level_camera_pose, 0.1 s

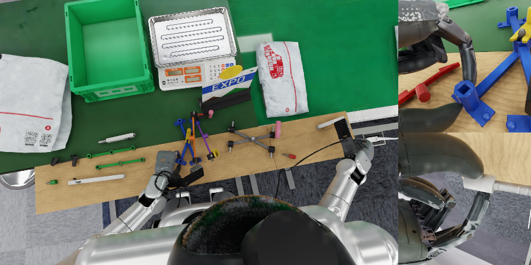R 608 963 180, -1 98 20, 99 -2 16, 14, tips 63 144 97, 66 139 130, 26 100 80, 23 99 84, 8 124 87. L -78 993 101, 23 95 21, 6 20 -98, 17, tips 38 -136 105, 22 -134 144, -11 -109 87, -17 -111 85, -26 -133 88. Camera 1008, 0 98 22, 100 0 0
R652741295499598520599498516014t500500500i500500500m500500500r500500500l500500500 L480748275523595521506520402017t500500500i500500500m500500500r500500500l500500500

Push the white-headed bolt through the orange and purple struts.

R652741295499598520599498516000 L481748275523595522511520403000
